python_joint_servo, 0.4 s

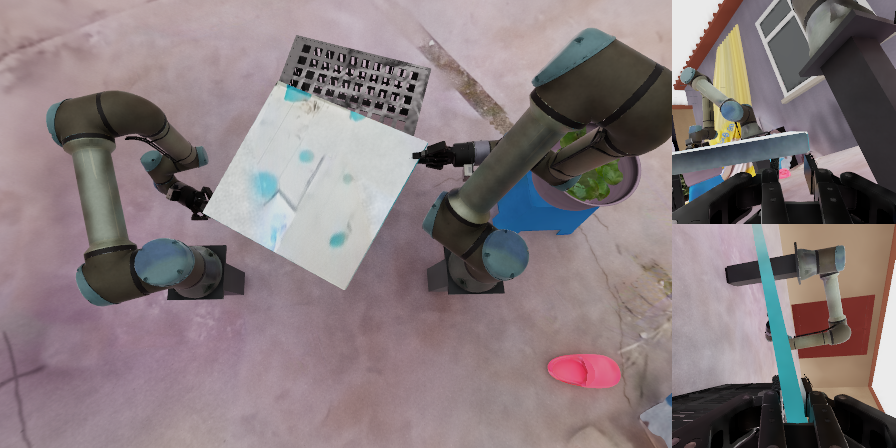R joints 49 -58 135 -93 -40 -71, 353 -267 398, 3 98 -17, 11 17 98, 24. L joints 104 -8 92 -60 -131 39, 237 427 224, -52 -80 31, -84 41 -35, 28. Camera -140 -5 1465, 25 0 -97, -2 -100 0
right.servo_j([0.859, -1.015, 2.354, -1.630, -0.704, -1.234])
right.gripper.move(0.024)
left.servo_j([1.819, -0.137, 1.599, -1.046, -2.281, 0.675])
left.gripper.move(0.028)

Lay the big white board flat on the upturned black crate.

right.servo_j([0.894, -0.994, 2.281, -1.564, -0.680, -1.226])
right.gripper.move(0.000)
left.servo_j([1.796, -0.170, 1.610, -0.983, -2.289, 0.763])
left.gripper.move(0.029)
